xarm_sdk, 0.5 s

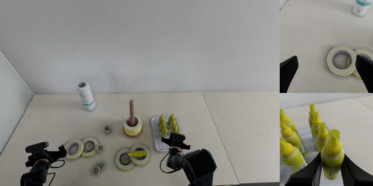R 313 -315 90, 85 -32 -43, -35 -94 0, 30. L 204 365 198, 71 26 -66, 31 -95 -4, 99. Camera -92 -54 963, 66 -4 -75, -4 -100 2
right.set_servo_cartesian([313.2, -314.7, 90.4, -179.5, -64.7, -21.0])
right.set_gripper_position(254)
left.set_servo_cartesian([204.1, 364.7, 198.3, -176.6, -48.8, 15.4])
left.set_gripper_position(845)

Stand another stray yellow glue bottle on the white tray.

right.set_servo_cartesian([322.9, -318.3, 65.4, -179.7, -65.2, -22.9])
right.set_gripper_position(0)
left.set_servo_cartesian([204.0, 364.9, 198.2, -176.6, -48.7, 15.5])
left.set_gripper_position(847)
